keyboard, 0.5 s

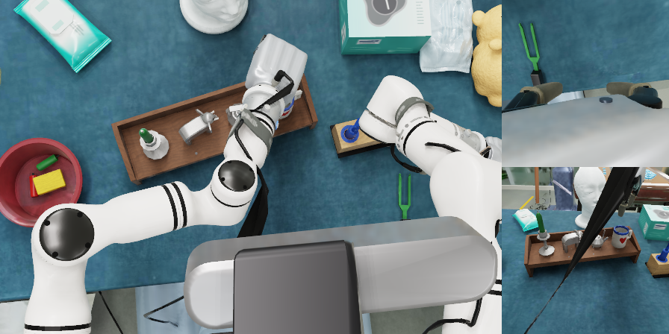R 416 963 121, -2 98 -19, 100 1 -6, 46, tips -6 65 132, -6 133 139, -13 89 82, -31 89 77, -50 95 73. L 52 917 282, -1 100 -2, 38 2 92, 61, tips -6 53 131, -6 134 139, 6 83 82, 24 84 76, 43 90 74. Camera 1111, 0 99 15, 100 0 0

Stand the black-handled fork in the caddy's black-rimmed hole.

R> a47 f39 s30 x2 L> a38 r52 w3 i1 e5 j7 z7
